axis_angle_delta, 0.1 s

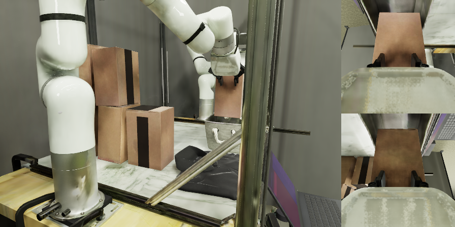R -240 -199 300, 0 67 -75, -100 0 0, 50. L -242 -32 297, 0 -70 -72, 100 0 0, 51. Camera -413 853 330, 44 -88 -19, -90 -44 0

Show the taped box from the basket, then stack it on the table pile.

right position: 0.5 0.9 1.4; rotation: 1.00 0.00 0.09 5.6; gripper: 5.0
left position: 0.4 0.9 1.5; rotation: -1.00 0.00 0.09 5.0; gripper: 5.0
